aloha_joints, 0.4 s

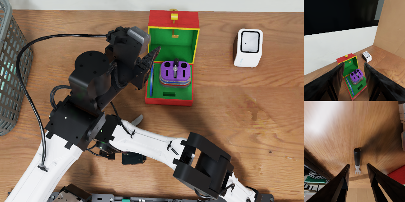R joints 67 126 98 -78 6 -26, 164 64 51, -2 -30 -96, 100 3 -3, 39. L joints -25 69 67 -9 10 2, 349 38 392, 79 -59 -19, -60 -80 -2, 44. Camera 27 26 893, 35 1 -94, 0 -100 -1
[-0.431, 1.202, 1.176, -0.159, 0.169, 0.038, 0.48, 1.170, 2.196, 1.716, -1.362, 0.109, -0.446, 0.43]

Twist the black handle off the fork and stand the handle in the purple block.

[-0.431, 1.202, 1.176, -0.159, 0.169, 0.038, 0.49, 1.176, 2.176, 1.682, -1.322, 0.101, -0.458, 0.44]
